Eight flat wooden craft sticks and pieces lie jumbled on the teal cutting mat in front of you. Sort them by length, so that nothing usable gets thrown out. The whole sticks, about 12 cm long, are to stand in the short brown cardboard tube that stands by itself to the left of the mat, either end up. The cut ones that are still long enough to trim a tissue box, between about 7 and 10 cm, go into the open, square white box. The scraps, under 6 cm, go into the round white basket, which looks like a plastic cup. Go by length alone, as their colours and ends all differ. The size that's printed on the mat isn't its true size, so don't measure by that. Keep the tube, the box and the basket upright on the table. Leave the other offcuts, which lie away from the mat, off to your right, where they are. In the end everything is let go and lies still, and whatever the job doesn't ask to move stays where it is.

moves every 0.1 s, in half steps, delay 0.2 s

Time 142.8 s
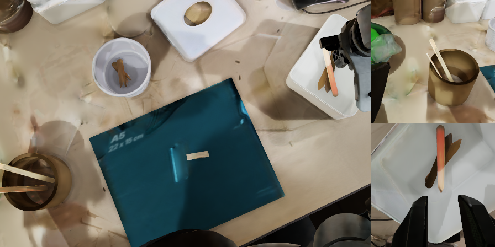C582 R548689299500600500401500485021e560618268 L419669227491525597599497510082e462678177

R481504504500488497500e488500508
R463506510503476494500e475498517
R440510512505460493500e461496525
R422514510507448490500e448494529
R405518506509438492500e436494531
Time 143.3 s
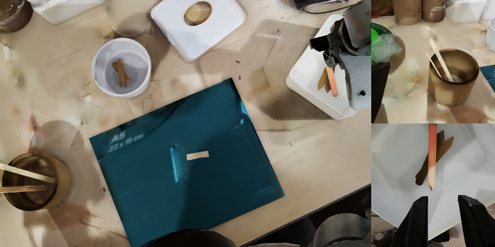C582 R540690300503600501405503469021e554617272 L419669227491525597599497510082e462678177

R390520496509430495500e427496530
R382524481509424495500e417498525
R377526464506418497500e411498519
R378528447504416499500e408500512
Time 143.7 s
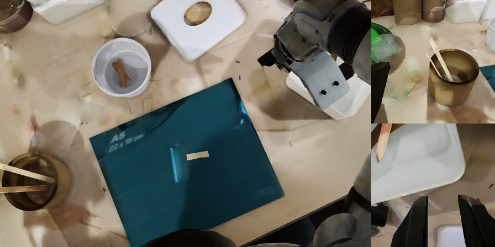C582 R519695298505600506428508431021e540617276 L419669227491525597599497510082e462678177

R388530432501416499500e408502503
R399530417499418501500e410504494
R416528409494422503500e417506487
R434526405493428501500e426506481
